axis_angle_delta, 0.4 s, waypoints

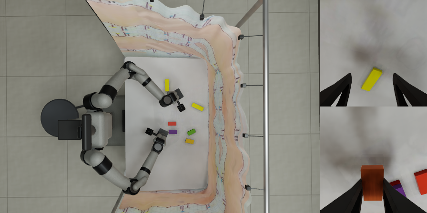R 363 -75 57, -1 -1 -100, 41 91 -1, 27. L 449 195 107, 0 0 -100, -86 -50 0, 59. Camera 373 119 1991, -1 1 -100, 100 0 -1

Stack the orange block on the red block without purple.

right position: 4.9 5.1 0.2; rotation: 0.05 -0.03 1.00 14.8; gripper: 0.0
left position: 0.0 0.0 0.0; gripper: 5.9
